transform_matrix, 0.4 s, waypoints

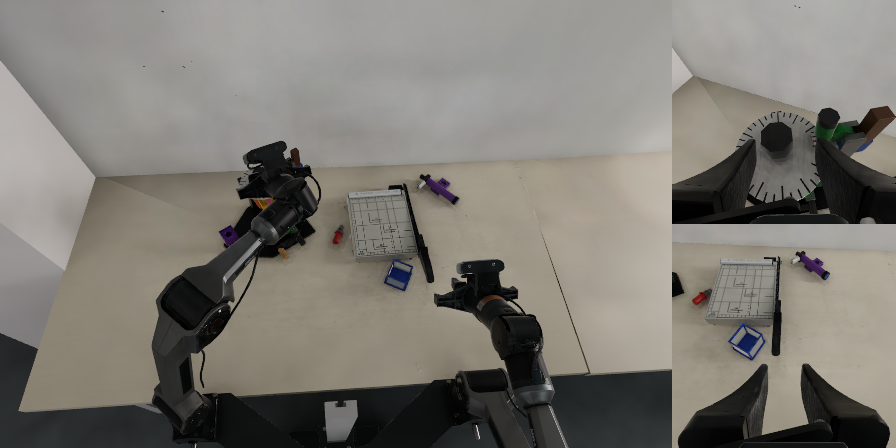R 200 -289 192, 71 3 -70, 4 -100 -1, 26. L 461 129 270, 74 37 -57, 41 -91 -7, 49. Camera -130 5 992, 53 -3 -85, -6 -100 0
right matrix: 0.702 0.036 0.711 0.200 0.016 -0.999 0.035 -0.289 0.712 -0.013 -0.702 0.192; gripper: 0.026
left matrix: 0.543 0.406 0.735 0.461 0.180 -0.911 0.370 0.129 0.820 -0.069 -0.568 0.270; gripper: 0.049

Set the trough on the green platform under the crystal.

right matrix: 0.717 0.037 0.696 0.199 0.014 -0.999 0.039 -0.289 0.697 -0.018 -0.717 0.189
left matrix: 0.574 0.077 0.815 0.464 -0.285 -0.914 0.288 0.089 0.767 -0.398 -0.503 0.278; gripper: 0.059
